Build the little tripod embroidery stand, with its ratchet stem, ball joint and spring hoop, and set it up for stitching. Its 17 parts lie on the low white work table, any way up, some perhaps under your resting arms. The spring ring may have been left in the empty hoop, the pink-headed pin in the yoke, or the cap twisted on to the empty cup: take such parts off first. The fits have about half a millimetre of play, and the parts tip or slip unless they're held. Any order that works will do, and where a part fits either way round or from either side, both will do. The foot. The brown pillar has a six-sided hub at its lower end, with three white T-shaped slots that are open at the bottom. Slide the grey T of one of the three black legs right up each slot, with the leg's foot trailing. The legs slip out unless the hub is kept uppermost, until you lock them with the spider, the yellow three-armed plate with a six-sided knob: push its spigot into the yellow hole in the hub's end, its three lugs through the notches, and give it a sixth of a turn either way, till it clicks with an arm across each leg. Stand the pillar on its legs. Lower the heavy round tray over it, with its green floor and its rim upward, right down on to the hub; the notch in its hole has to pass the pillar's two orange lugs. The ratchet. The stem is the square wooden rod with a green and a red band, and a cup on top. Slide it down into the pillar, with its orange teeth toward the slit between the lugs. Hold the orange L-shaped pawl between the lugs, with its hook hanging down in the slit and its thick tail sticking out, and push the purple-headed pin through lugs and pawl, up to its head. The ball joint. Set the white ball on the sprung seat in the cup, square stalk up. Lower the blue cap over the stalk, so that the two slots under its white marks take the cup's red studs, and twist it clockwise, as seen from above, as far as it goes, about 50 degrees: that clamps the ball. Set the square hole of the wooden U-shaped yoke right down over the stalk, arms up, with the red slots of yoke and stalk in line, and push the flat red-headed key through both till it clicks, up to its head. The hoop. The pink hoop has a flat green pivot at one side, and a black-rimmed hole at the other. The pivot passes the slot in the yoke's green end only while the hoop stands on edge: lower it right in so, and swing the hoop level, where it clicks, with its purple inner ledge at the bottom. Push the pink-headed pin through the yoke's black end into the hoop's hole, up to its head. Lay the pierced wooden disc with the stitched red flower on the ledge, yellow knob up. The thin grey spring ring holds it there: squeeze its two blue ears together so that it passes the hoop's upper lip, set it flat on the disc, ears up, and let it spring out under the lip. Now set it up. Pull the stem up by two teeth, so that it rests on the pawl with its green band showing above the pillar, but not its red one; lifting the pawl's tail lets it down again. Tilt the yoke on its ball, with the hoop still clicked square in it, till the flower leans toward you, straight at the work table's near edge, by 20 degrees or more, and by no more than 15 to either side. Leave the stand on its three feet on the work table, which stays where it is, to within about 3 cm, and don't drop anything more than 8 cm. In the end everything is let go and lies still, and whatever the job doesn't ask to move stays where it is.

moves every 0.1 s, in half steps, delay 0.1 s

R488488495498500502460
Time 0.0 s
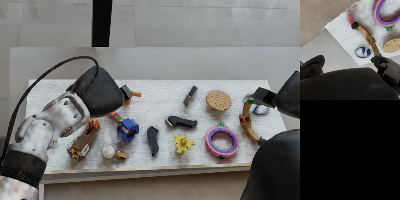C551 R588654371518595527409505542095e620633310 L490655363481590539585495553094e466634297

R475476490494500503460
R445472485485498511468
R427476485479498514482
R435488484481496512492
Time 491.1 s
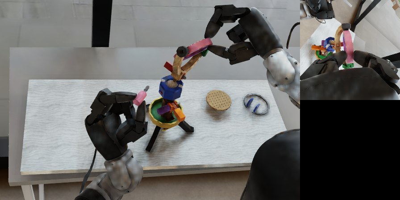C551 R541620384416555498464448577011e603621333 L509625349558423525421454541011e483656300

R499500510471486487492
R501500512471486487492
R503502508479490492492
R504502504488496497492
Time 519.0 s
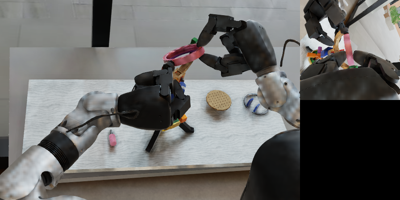C551 R537618374411544513471424558012e604626331 L524633368540499592592499460011e469632309

R506508497531504529492
R504506498521504516492
R502502500512504505492
hold
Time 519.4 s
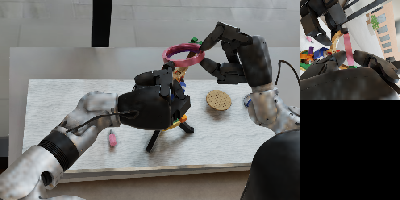C551 R537619373406530518482414548012e604632330 L524633368540499591591499460011e469632309

hold
R504502502
R504502502
hold
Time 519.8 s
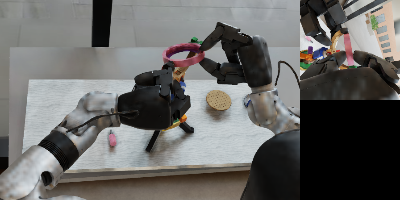C551 R537619373406530519482414547012e604632330 L524632368540499591591499460011e469632309

hold
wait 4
R502506500509500511492
R502508498518500520492
R504510498524500526492
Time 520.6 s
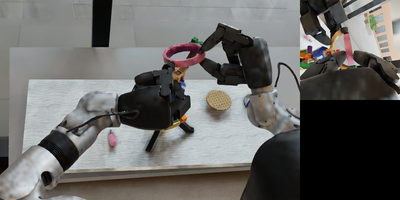C551 R537619373405524521487411543012e603634330 L524632368540499592592499460011e469632309

R504512498526500526492
R502512498528500529492
R502512498528502529492
R502512498526502528492
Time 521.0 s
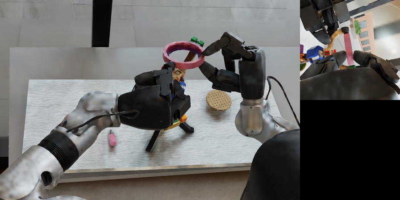C551 R538621373403503525503404527012e599640329 L524632368540499592592499460011e469631309

R502512498524502528492
R502510498514500517492
R502508498505498507492
R500504498
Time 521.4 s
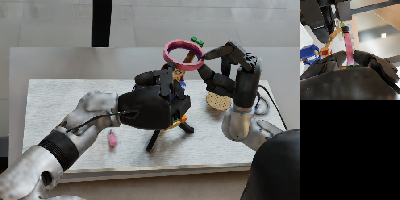C551 R538622373404489525515402516012e594644330 L524632368540499591591499459011e469631309

R500504498
R498504498
R498504498
hold
hold
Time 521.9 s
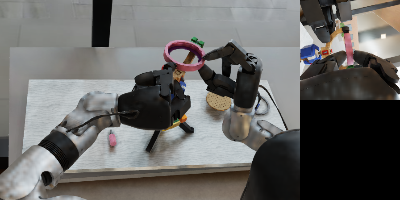C551 R538622373404489525515402516012e594644330 L524632368541499591591499459011e469631309

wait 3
R498502500502500504492
R496504500505502507492
R498504500507504507492
R498506500510504505492
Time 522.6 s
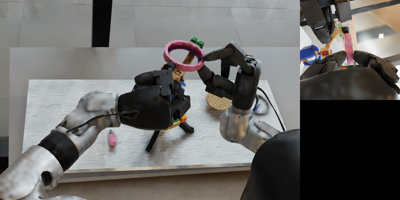C551 R538623373405485526519403515012e593645330 L524633368540499591591499460011e469631309

R498504500508504503492e486514495
Re490512495
hold
hold
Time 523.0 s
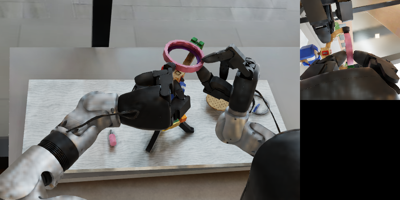C551 R538623373405483527521403511012e591646329 L524633368541499591591499459011e469631309

hold
hold
L500500500500500500525
L500500500500500500525
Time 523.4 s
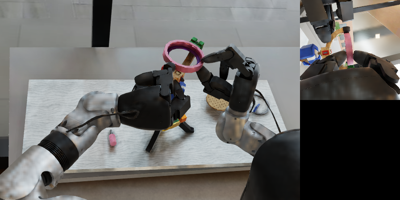C551 R538623373405483527521403511012e591646329 L524633368540499591591499460011e469631308

L495500489500500500518
L490500479500500500513
L485498464500500500509
L486494457502502498507
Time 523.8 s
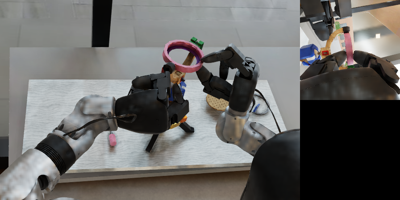C551 R538623373405483527520403511012e591646329 L522634365540500592592500460024e468630305

L481502464490496497506
L480510474480492496506
L479522490468488497505
L482530500460486498505
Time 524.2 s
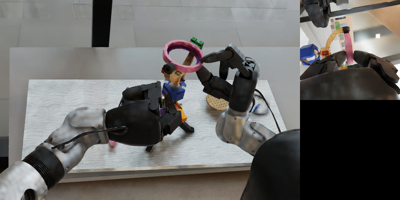C551 R538623373405483527520403511012e591646329 L518635360536508593593496464025e465627300

L481536508456484498505
L483540510454482500505
L483544508454482502505
L481544508453482504505
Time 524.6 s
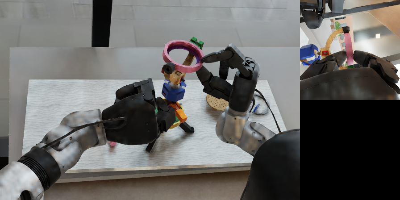C551 R538623373405483527520403511012e591646329 L515641362525532591597488477026e464625299

L479544506453484504505
L479546506453482504505
L478546502453482504505
L478546500455482506505
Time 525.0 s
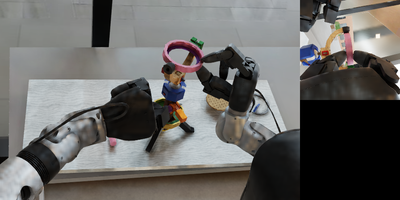C551 R538623373405483527520403511012e591646329 L512648363515555582599486491026e464624300

L478544496455484506505
L478544494455484506500
L481544490453484504500
L481542488453484504500
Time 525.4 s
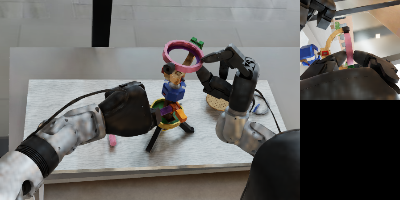C551 R538623373405483527520403511012e591646329 L508655362505575567599490504026e465623301

L481542486453486506500
L481542484453486506500
L481544484455486504500
L483542484462488503500
